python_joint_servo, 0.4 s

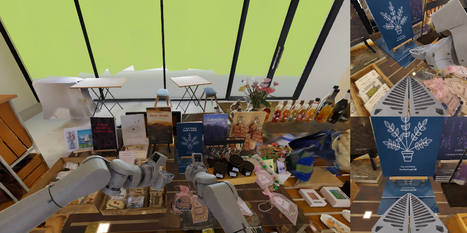R joints -56 4 -19 -109 9 -51 -23, 607 -72 24, 79 3 -61, 4 -100 0, 0. L joints 38 53 34 -129 -61 54 15, 503 40 74, 53 -47 -71, -67 -75 0, 0. Base. Camera 48 24 674, 87 0 -50, 0 -100 0
right.servo_j([-0.969, 0.062, -0.329, -1.899, 0.150, -0.883, -0.396])
right.gripper.move(0.000)
left.servo_j([0.663, 0.918, 0.594, -2.245, -1.065, 0.940, 0.260])
left.gripper.move(0.000)
base.move(0.000, 0.000, 0.000)

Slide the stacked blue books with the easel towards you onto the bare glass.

right.servo_j([-0.983, 0.055, -0.331, -1.875, 0.149, -0.838, -0.392])
